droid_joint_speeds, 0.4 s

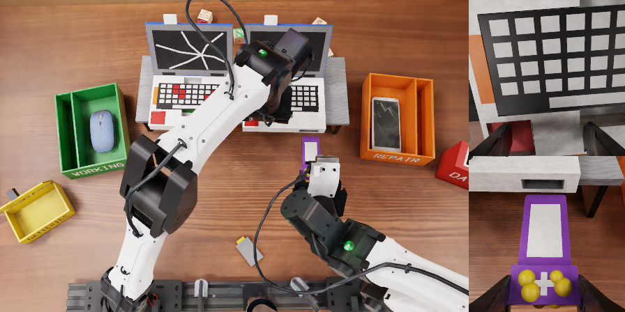R joints 52 61 20 -10 41 38, 238 -127 102, 81 -3 -59, -3 -100 0, 44. L joints -39 127 117 -72 -3 -32, 369 -30 126, 14 -6 -99, -13 -99 4, 53. Camera 24 27 902, 31 1 -95, -2 -100 -2

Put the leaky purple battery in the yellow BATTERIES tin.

[0.02, -0.01, 0.00, -0.03, 0.02, 0.03, 1.00, 0.00, 0.01, 0.02, -0.01, 0.00, 0.00, 0.43]
